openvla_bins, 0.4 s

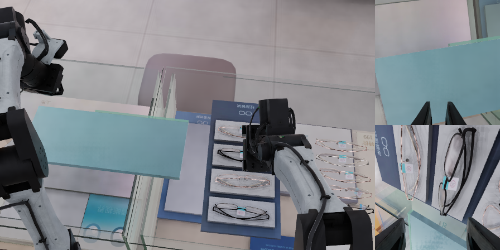R 144 53 1002, -18 3 98, 1 100 -3, 55. L -314 -85 1006, 19 28 94, 95 17 -25, 15. Camera 976, 0 -54 -84

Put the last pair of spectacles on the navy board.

164 128 109 126 132 88 143 128 128 128 128 128 128 42
